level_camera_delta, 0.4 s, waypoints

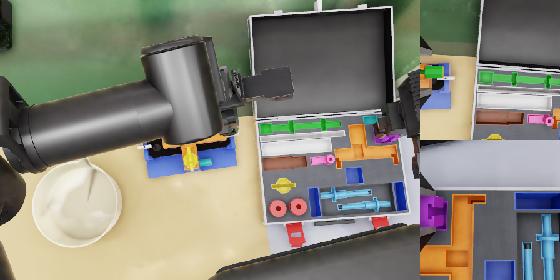R 390 827 149, 12 99 -9, -99 11 -8, 34. L 38 741 162, 23 97 1, 14 -2 -99, 37. Camera 904, 0 99 15, 100 0 0

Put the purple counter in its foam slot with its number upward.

R499503497499501499466 L500500500500500500499
